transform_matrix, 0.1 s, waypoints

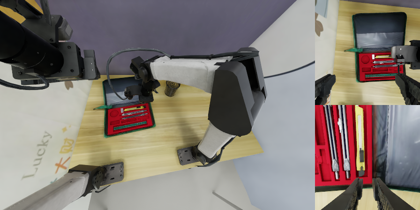R 317 9 73, 3 22 -97, 100 1 3, 13. L 276 178 317, 46 1 -89, 0 -100 0, 81. Camera 53 13 518, 44 -17 -88, -18 -98 9
right matrix: -0.016 0.999 0.030 0.317 0.975 0.009 0.223 0.009 0.223 0.033 -0.974 0.073; gripper: 0.013
left matrix: 0.890 0.005 0.456 0.276 0.002 -1.000 0.007 0.178 0.456 -0.005 -0.890 0.317; gripper: 0.081

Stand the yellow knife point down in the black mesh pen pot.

right matrix: -0.026 1.000 0.000 0.313 0.972 0.025 0.235 0.018 0.235 0.006 -0.972 0.063
